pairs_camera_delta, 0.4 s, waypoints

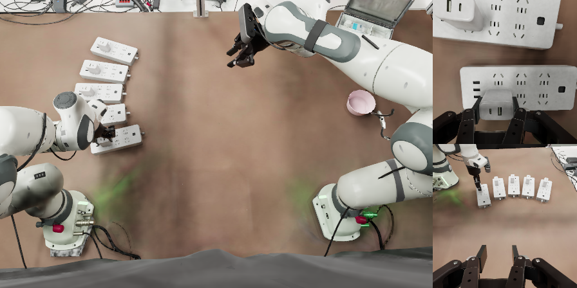R 51 -292 1007, -64 29 71, -4 -94 34, 44. L -463 -14 1218, -2 33 94, 97 -24 10, 49. Camera 1210, 1 -34 -94

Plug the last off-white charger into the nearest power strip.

R: position x=+0 y=+0 z=+0 | L: position x=-1 y=+0 z=+2 rotation rx=+0.0 ry=+0.0 rz=+0.0 grip=-40
